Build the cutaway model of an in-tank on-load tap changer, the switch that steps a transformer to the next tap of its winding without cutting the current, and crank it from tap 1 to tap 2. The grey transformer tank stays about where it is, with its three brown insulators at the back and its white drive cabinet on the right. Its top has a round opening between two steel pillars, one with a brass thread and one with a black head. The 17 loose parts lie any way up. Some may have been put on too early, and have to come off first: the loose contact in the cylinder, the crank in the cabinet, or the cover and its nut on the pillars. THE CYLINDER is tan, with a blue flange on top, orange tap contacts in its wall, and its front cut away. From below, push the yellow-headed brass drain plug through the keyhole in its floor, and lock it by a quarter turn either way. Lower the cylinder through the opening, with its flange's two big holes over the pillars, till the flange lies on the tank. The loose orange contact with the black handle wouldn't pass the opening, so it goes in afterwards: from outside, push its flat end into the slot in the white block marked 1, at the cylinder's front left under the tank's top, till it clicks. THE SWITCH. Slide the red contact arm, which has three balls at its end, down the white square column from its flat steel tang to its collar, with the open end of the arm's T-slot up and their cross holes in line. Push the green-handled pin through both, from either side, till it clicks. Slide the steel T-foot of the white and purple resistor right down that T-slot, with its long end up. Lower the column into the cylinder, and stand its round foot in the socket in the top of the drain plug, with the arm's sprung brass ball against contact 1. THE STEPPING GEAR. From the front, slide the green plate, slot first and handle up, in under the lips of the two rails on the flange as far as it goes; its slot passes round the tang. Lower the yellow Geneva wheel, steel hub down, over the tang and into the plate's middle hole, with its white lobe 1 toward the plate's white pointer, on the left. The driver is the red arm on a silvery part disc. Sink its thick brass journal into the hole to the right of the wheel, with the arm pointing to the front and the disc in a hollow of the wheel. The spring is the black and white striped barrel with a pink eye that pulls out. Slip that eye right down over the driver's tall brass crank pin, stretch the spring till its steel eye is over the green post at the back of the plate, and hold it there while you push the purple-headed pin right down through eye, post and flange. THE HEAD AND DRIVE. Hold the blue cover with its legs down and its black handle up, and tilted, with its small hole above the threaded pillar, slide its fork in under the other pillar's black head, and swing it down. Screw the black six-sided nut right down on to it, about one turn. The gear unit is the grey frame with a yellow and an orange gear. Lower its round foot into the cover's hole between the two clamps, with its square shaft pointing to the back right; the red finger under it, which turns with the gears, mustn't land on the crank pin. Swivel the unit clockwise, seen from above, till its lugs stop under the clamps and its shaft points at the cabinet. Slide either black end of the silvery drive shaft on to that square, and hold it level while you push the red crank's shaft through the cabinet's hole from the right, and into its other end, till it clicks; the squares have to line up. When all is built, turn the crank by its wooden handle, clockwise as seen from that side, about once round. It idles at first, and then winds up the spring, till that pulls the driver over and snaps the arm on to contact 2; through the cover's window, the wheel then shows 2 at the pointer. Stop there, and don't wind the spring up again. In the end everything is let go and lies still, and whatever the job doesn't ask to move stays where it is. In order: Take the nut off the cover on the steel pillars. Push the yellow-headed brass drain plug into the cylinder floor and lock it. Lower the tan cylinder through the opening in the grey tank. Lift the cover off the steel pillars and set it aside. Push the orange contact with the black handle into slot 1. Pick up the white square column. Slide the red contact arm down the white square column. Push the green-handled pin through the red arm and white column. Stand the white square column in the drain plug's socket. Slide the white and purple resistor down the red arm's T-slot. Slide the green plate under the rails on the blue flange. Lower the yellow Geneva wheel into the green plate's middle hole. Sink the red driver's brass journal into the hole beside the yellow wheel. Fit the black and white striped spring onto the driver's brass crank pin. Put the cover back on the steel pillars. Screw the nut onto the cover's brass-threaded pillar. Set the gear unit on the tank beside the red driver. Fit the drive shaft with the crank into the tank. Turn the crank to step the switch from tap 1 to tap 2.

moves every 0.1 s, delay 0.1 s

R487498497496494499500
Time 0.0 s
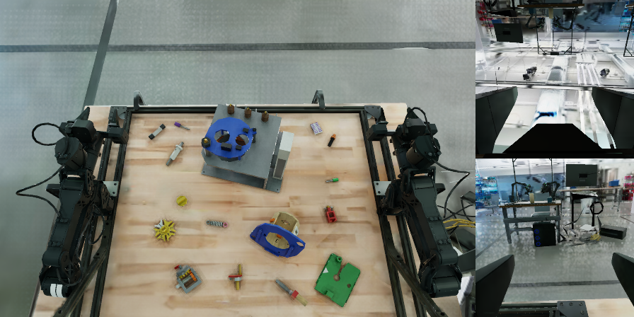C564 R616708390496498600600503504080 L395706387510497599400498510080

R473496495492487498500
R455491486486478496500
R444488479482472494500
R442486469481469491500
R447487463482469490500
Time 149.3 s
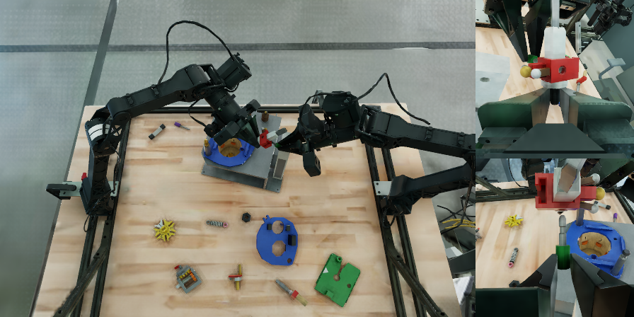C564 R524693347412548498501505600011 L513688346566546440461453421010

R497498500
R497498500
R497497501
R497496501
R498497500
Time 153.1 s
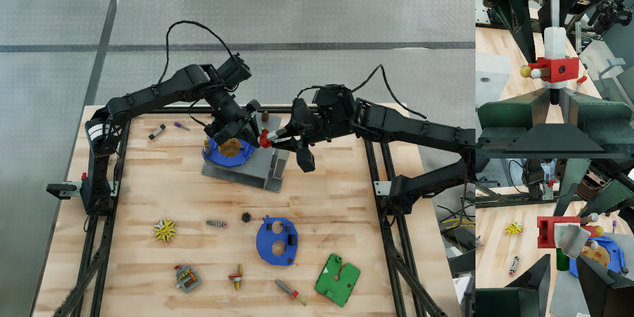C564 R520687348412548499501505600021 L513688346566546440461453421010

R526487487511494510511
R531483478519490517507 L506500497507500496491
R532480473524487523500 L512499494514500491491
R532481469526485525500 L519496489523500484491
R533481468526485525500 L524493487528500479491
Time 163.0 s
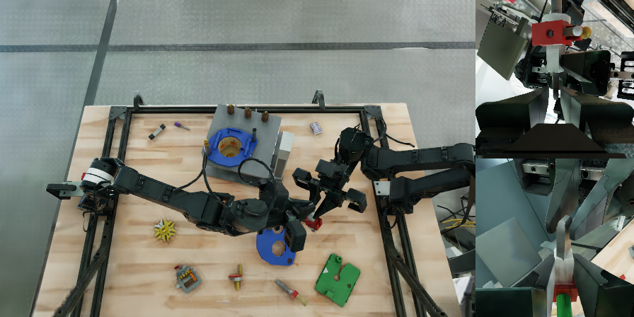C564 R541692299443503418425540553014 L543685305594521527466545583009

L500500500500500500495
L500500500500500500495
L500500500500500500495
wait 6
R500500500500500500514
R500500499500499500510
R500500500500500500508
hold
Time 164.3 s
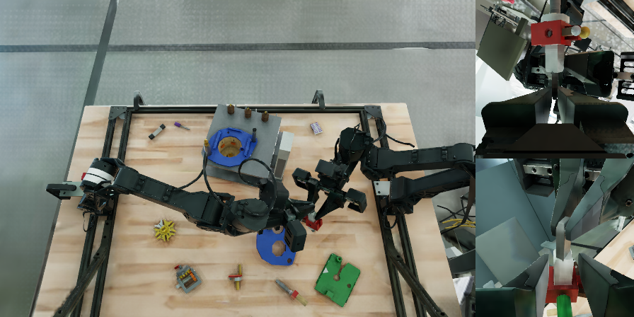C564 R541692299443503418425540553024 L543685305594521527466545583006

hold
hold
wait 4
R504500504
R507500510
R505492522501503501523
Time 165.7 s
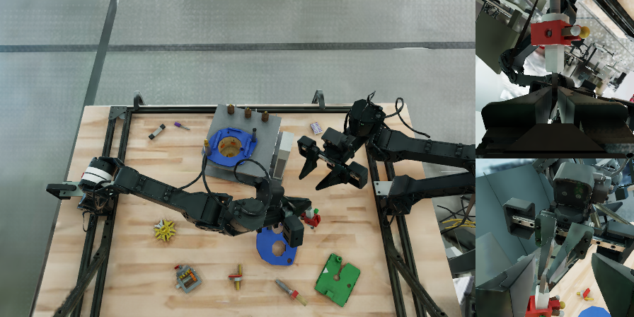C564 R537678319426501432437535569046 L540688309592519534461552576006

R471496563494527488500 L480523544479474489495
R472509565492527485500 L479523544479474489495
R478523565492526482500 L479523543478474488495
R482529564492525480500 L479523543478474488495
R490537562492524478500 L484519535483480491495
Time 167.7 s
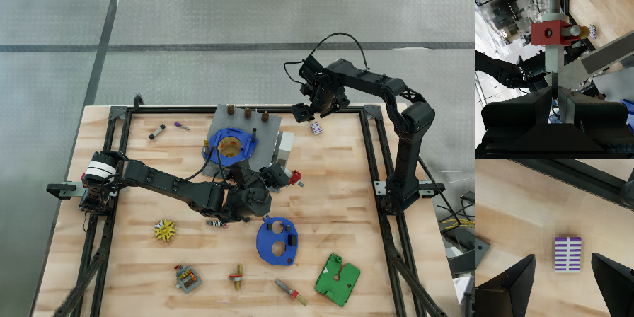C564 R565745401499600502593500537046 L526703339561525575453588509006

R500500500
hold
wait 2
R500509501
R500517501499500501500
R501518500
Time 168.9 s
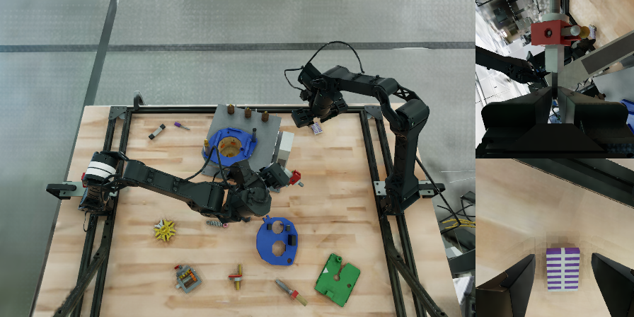C564 R566754402500600501593500537046 L526703339561525575453588509006

R500506500
R500506500
R500506500
R500504500
R500503499
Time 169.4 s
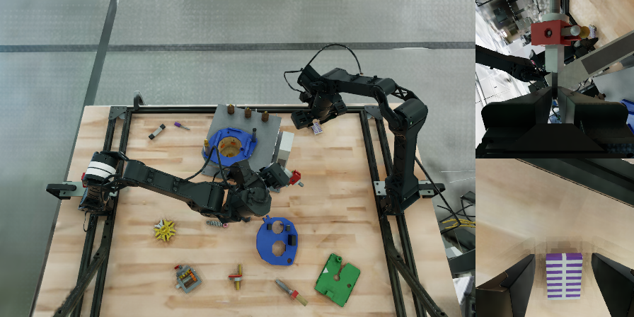C564 R566756402500600501593500537046 L526703339561525575453588509006

R500503499
R500502500
hold
R500501500500499500460
R500501499499499500460
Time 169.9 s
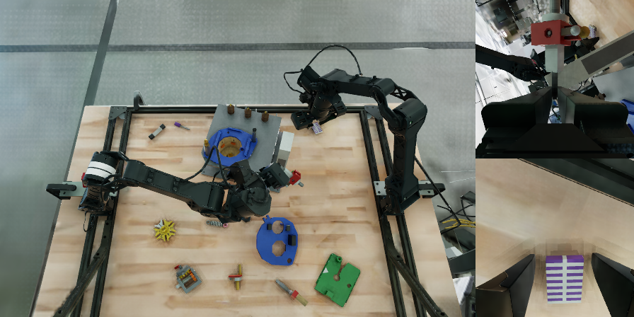C564 R566757402500600501593500537040 L526703339561525575453588509006

R500501499499500500467
R500500499500500500474
R500501499500500500474
R500500500500500500474
hold
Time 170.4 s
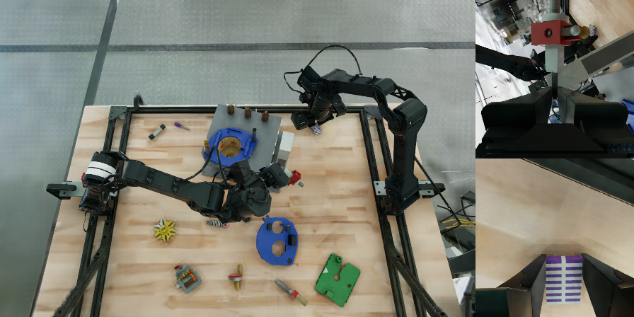C564 R566757402500600500593500537028 L526703339561525575453588509006

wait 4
R500495499
R500488500
R499477499
R498468497500499501490
R486457489500495506490
R474451481501491510490
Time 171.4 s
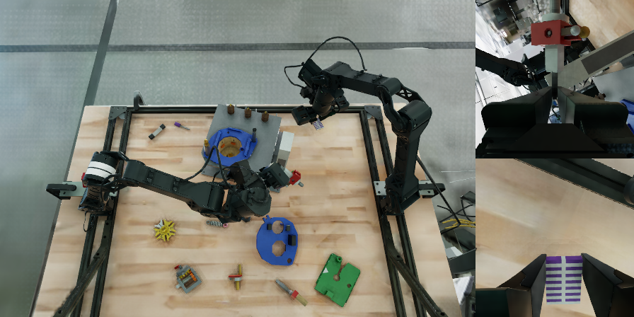C564 R565747401499600500592501538028 L526703339561525575453588509006

R468448474501488513490
R470450471500487513490
R471451467499486515490
R472452465499485515490
R474453461499483516490
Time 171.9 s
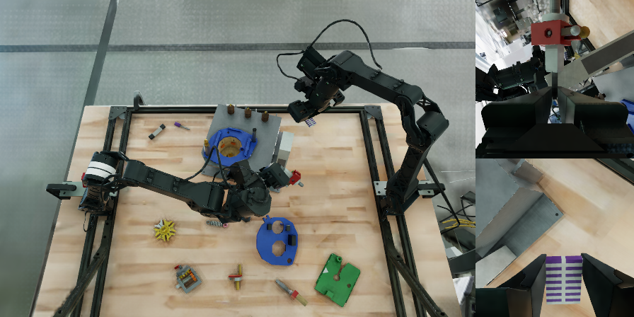C564 R550722388476597497580521556028 L526703339561525575453588509006

R476453459500483516490
R479456456499483516490
R481457454499482516490
R481464449499481517490
R480469445499480518490
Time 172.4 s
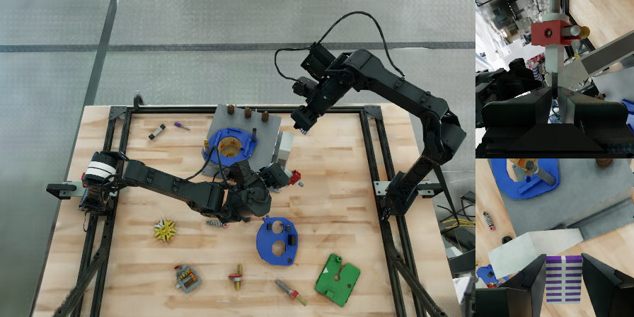C564 R539700366452587484551542575028 L526703339561525575453588509006

R477491444498481517490
R475510445498482515490
R480519456498487510490
R486515468498491507490
R494508485499496504490
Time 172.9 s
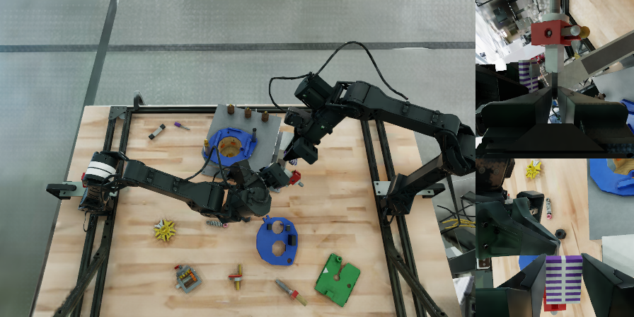C564 R529700341440572466517553583028 L526703339561525575453588509006

R498503494
hold
hold
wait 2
R502500500
R504501499
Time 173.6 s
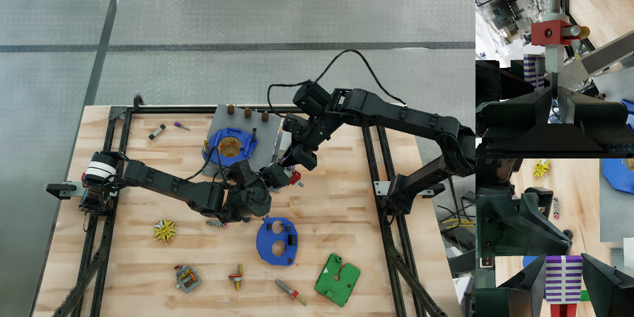C564 R528701339439570464514554583028 L526703339561525575453588509006

R504502499
R503502499
R504502498
R504503498
R503503498
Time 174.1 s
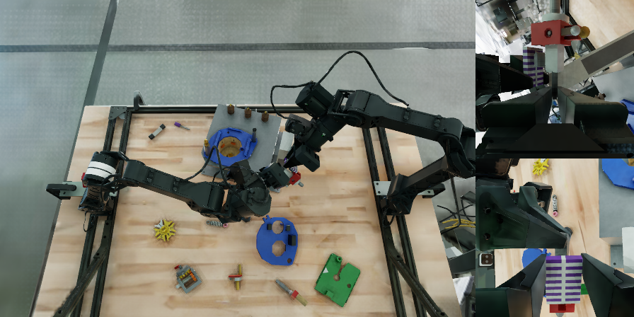C564 R529702338439570464514554583028 L526703339561525575453588509006

R502504497
R501503498
R502502498
R503502499
R504503498
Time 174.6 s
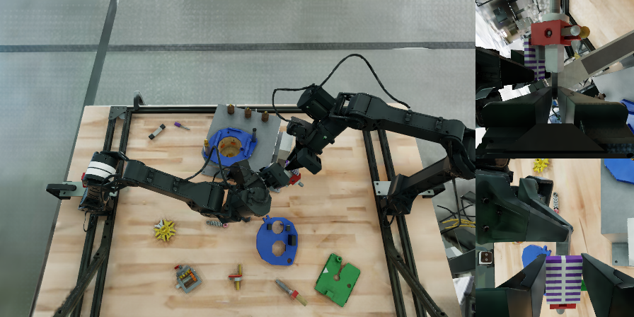C564 R530703337439570464513554583028 L526703339561525575453588509006

R504503498
R505503497
R504503498
R504502498
R504503498
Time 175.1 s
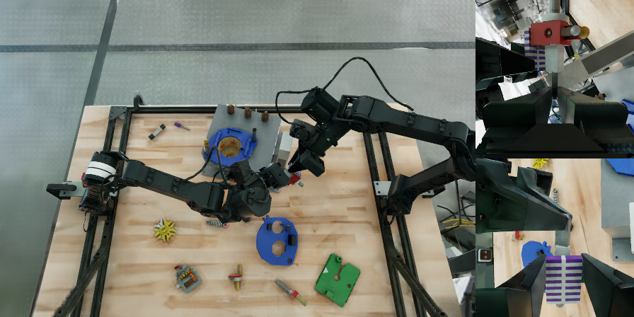C564 R532704336438570464514554583028 L526703339561525575453588509006

R504502498
R503502499
hold
hold
hold
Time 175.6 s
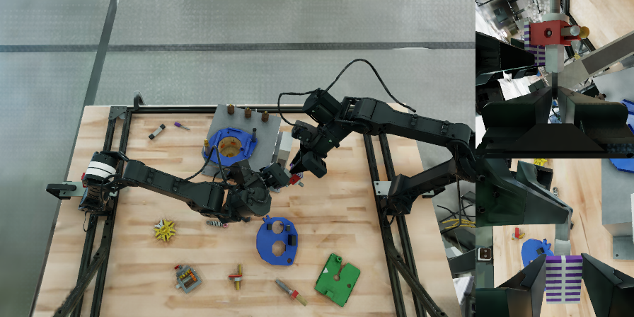C564 R533704335438570464513554583028 L526703339561525575453588509006

R500501500500501500514
R500501499500501500511
R501500500500500500510
hold
hold
hold
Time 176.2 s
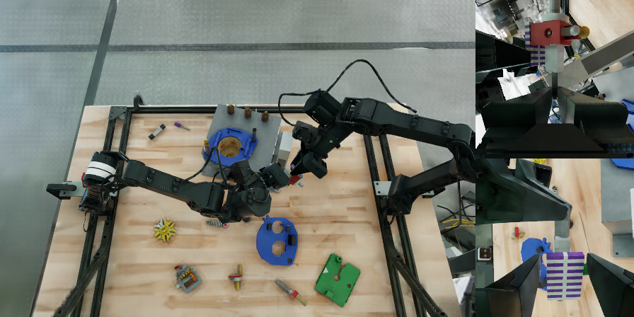C564 R534705335438570465514554583038 L526703339561525575453588509006

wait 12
R503496502
R507491505
R514479518501502499540
R519469531502504498540
R503475547505508497529
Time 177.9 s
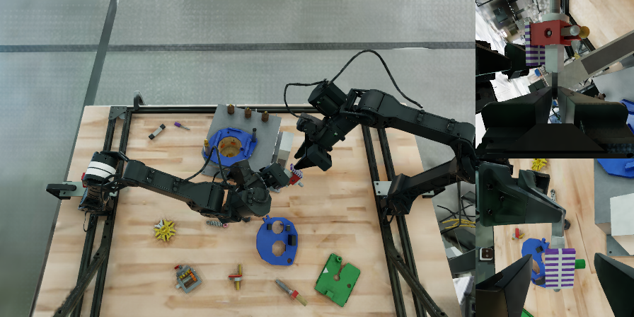C564 R537699340438571466516554583060 L526703339561525575453588509006

R485487557507512496509
R467506556507513496500
R459519551506513496500
R453533539505510497500
R452539532504509498500
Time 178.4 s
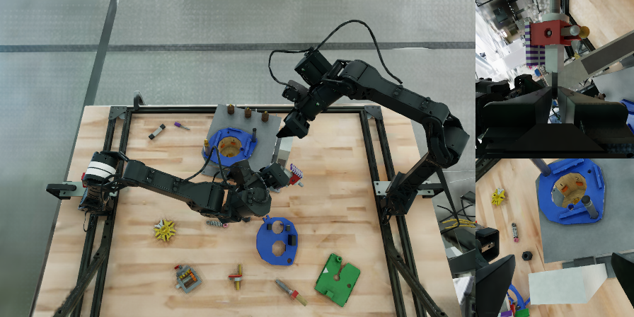C564 R525699365438577485534543584079 L526703339561525575453588509006

R461535520503506499500
R471527513502504499500
R486514506 L498494496
R496505502 L496486491
L487478494503499504495
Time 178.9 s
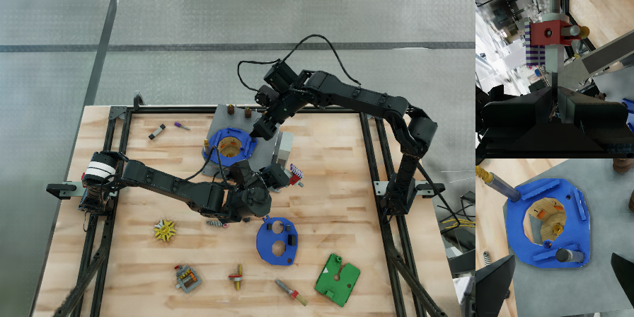C564 R511713373440579493541539582079 L526702338561525575453588509006

L480474498506498508495
L475483509510497515495
L474493517512496519495
L474500522513496521495
L475501523512497520495
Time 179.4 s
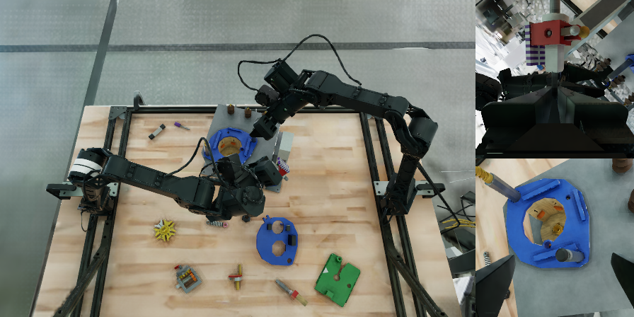C564 R511713373439579493541539582079 L515694341553527581435574518006

L476502522511497521495
L475503522511496522495
L475503522511497521495
L475503522511497521495
L476505522510497522495
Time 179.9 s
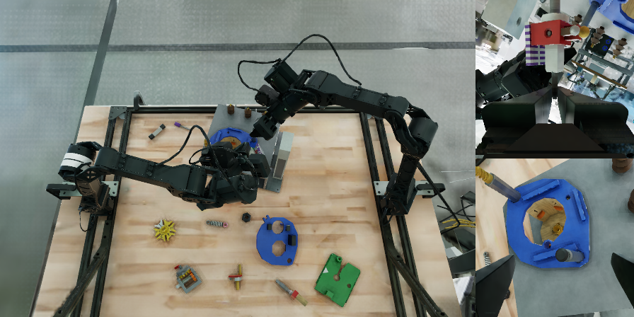C564 R511713373439579493541539582079 L503694352539527588413541526006

L476505522510497522495
L476510524509497522495
L477514525508497522495
L487524526505498514495
L498532525503499506495
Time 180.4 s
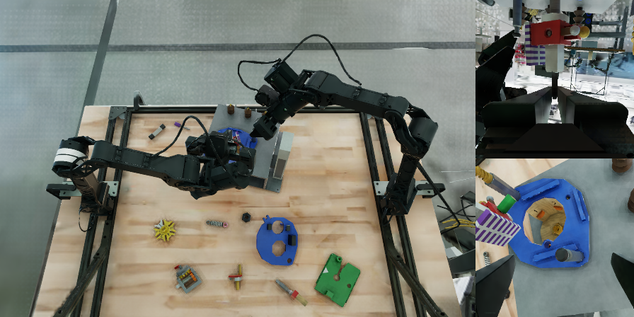C564 R511713373440579493541539582079 L491699364525525593403504525006

L502533515
L501533506
L500524500
L500518500
L500509500
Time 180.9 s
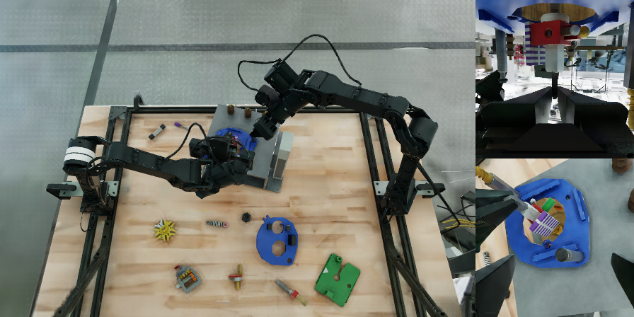C564 R511713373440579493541539582079 L491713369524524594403500525006

L500504500
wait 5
L500502500
L499504500
L499505500
L500505500
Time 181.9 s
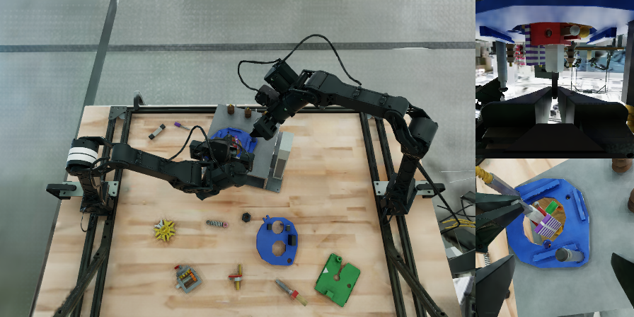C564 R511713373440579493542539582079 L491716369524524594403500525006

L500505499
L499505499
L499505500
L500505500500501500495
L500505500
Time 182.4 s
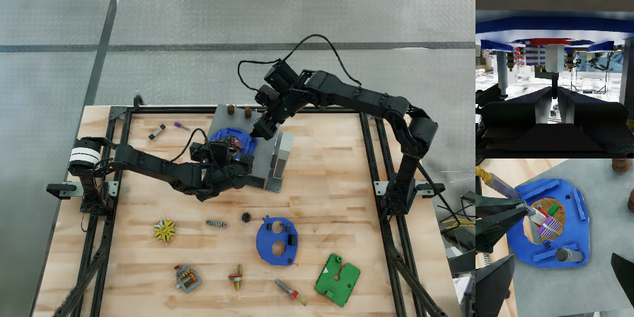C564 R511713373440579493542539582079 L491718369524524594403500525006

L500505500
L499505500
L500505500
L500506500
L500505500
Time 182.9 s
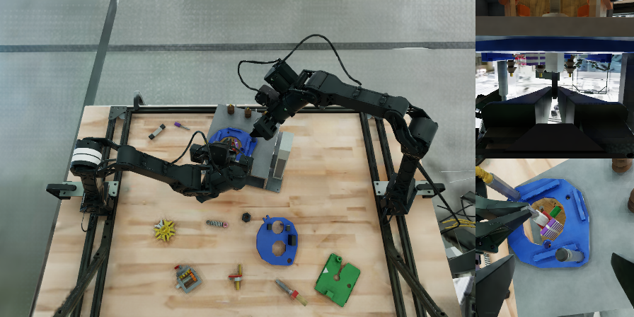C564 R511713373440579493542539582079 L491721369525524594403500526006

L500505500
L500504499
L500504499
L500504500
L500505501
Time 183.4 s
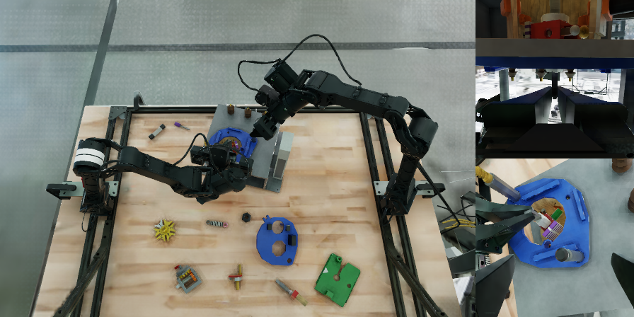C564 R511713373440579493542539582079 L491723369525524594403500526006

L500504501
L499504500
L500504500
L500505500
L500504500
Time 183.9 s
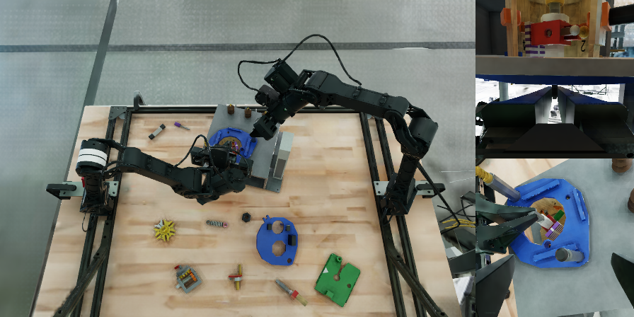C564 R511713373440579493542539582079 L491725369525524594403501525006

L500503500
hold
hold
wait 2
L500500500500500501514
L500500500500500501511
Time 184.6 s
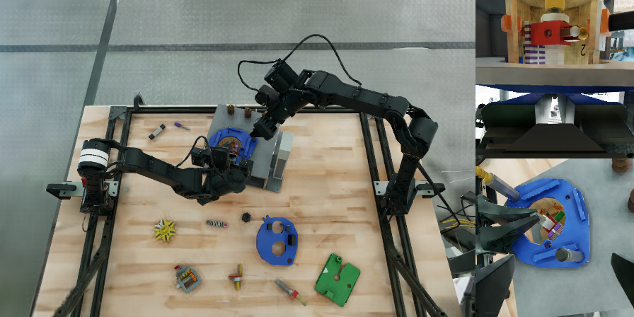C564 R511713373440579493542539582079 L491726369525524594403500525006

L500500500500500500509
hold
hold
hold
hold
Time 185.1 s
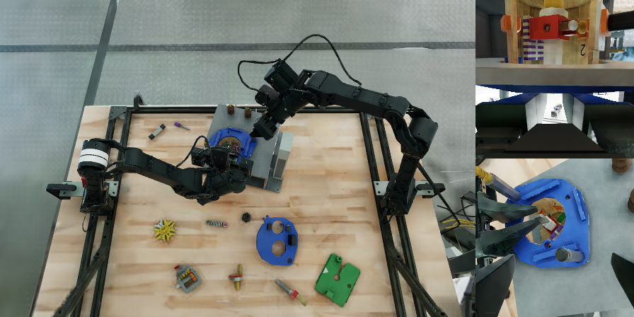C564 R511713373440579493542539582079 L491726369525524594403500525016

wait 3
R503487500504499501460 L498499495
R505473499509498502460 L497497490
R511452499515498504467 L495495482499502500500
R516440497519498505487 L495494476498503500500
R521434493520498505500 L495491464493510501500
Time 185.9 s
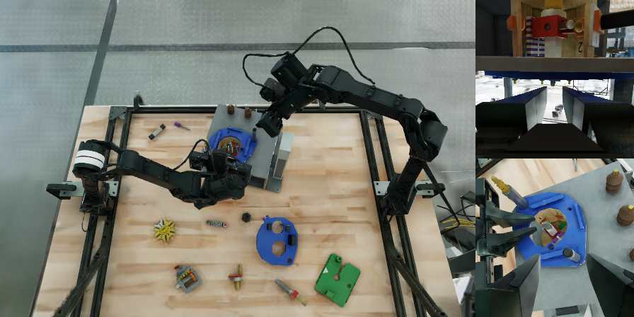C564 R514700373436577503538528588036 L490725364526525593404500527016

R523436490519498504500 L496488455488516502500
R512455469509494505500 L497486446484523502500
R500472450501491505500 L496487441482526503500
R487502439490489502500 L495485439481526503500
R481519440484489500500 L495485439481526503500
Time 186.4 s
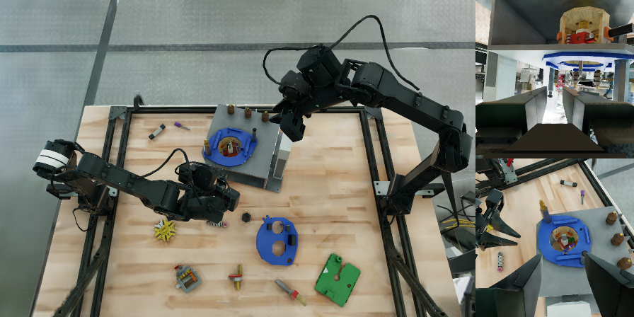C564 R518677359429570509527515595034 L488719338553546571418508556016

R481533441481489497500 L496488451485521502500
R483536442480490495500 L497491464489516502500
R488539443480491492500 L499495482495507501500
R492541443480492490500 L500498494
R500542445482493488500
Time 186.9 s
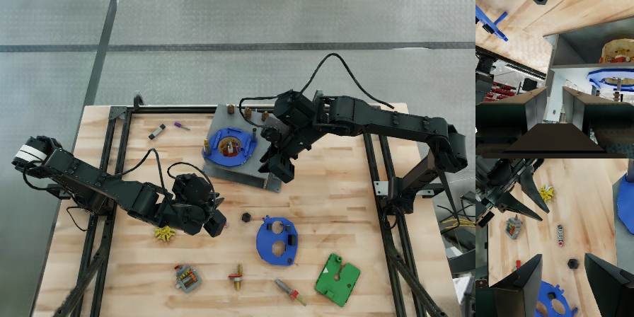C564 R512693329437573474515544589034 L487714320567560544435518574016

R506542445483494486500
R515544447486495482500
R521545451488495480500
R530545456491497477500
R535545460494498475500
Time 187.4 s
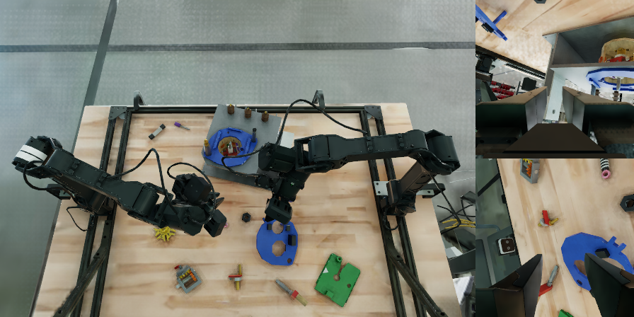C564 R519714303462579451524559577034 L487714320567560545435518573016

R543544466498499473500
R547543471501499472500
R554539478505499470500
R557537483508499470500
R562532489512499470500
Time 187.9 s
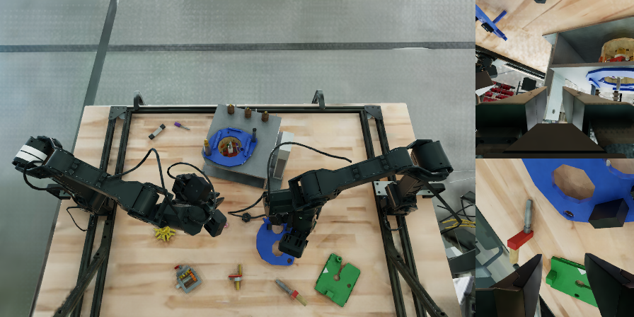C564 R543734288504588453547540578034 L487714320567560545435518573016

R564529493514499470500
R553520498513499475500
R541514501510498481500
R520507502505499491500
R507503501502500497500
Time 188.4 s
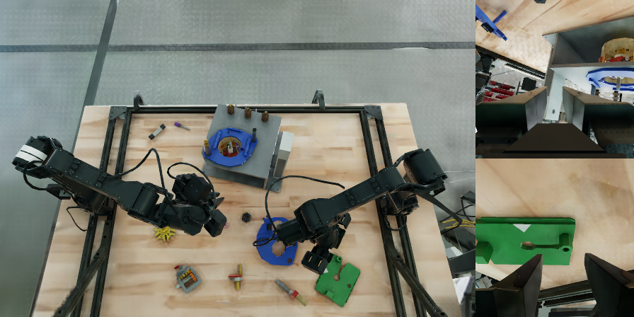C564 R568744287540587471554503584034 L487714320567560545435518573016

hold
hold
hold
R504507498
R508513495
